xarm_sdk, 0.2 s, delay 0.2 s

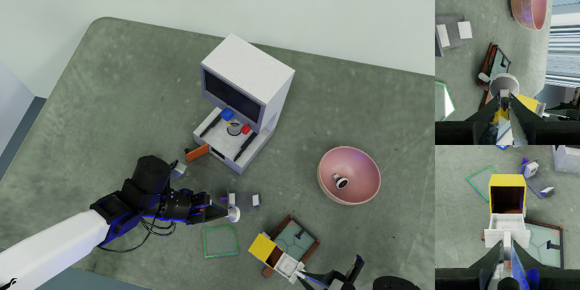R 216 -148 127, 35 64 -68, 92 -38 11, 6. L 300 36 128, 19 -85 -49, 5 -49 87, 8. Camera 159 7 787, 40 10 -91, 24 -97 -1
right.set_servo_cartesian([216.3, -148.1, 127.4, 170.6, -46.0, 74.4])
right.set_gripper_position(55)
left.set_servo_cartesian([299.8, 35.6, 128.0, 119.4, -2.9, 10.9])
left.set_gripper_position(73)

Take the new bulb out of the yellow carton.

right.set_servo_cartesian([218.4, -236.3, 168.4, 174.2, -22.0, 80.8])
right.set_gripper_position(0)
left.set_servo_cartesian([314.9, 3.1, 128.9, 91.1, 0.8, 0.9])
left.set_gripper_position(0)
